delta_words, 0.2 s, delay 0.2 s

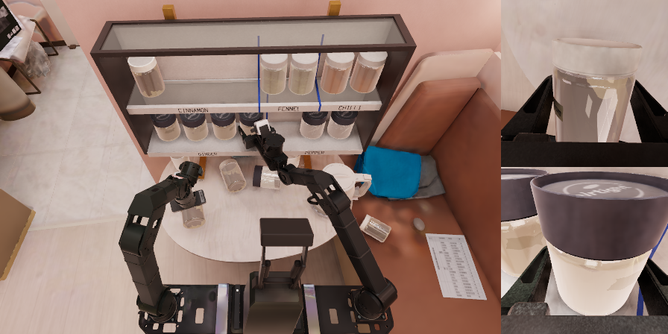R -18 805 737, -41 1 91, 91 0 41, 84. L -235 937 475, -6 96 26, 95 -2 30, 79. Camera 1320, -2 82 57, 100 3 0

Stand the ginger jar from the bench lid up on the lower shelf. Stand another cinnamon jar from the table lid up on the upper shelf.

R left 1 up 1 near 1 tipaway 0 open 11 L right 0 close 40
